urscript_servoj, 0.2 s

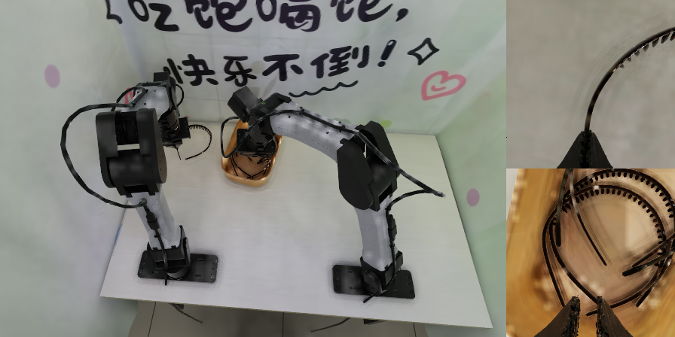R joints 47 119 99 -53 1 40, 321 88 82, 20 18 -96, 12 -98 -16, 14. L joints 10 103 72 -52 -2 -9, 346 316 61, 12 5 -99, 31 -95 -1, 3. Camera -177 50 824, 51 3 -86, 7 -100 1
servoj([0.8182, 2.0767, 1.7202, -0.9303, 0.0244, 0.7062]) # right
rq_move(216) # right
servoj([0.1715, 1.7963, 1.2647, -0.9052, -0.0318, -0.1507]) # left
rq_move(248) # left

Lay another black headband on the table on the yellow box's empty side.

servoj([0.8495, 2.1579, 1.8164, -0.8754, 0.0697, 0.7509]) # right
rq_move(217) # right
servoj([0.1636, 1.8323, 1.2740, -0.8786, -0.0230, -0.1487]) # left
rq_move(255) # left
